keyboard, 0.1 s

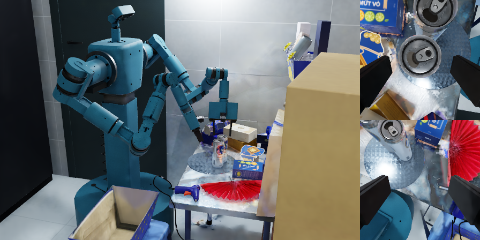R 84 667 1616, 40 91 7, 17 0 -99, 72. L 209 715 1762, -5 92 -38, -100 -1 10, 72. Camera 863, 0 34 94, 100 0 0

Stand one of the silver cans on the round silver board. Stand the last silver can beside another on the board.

L> d5 r11 w19 x1
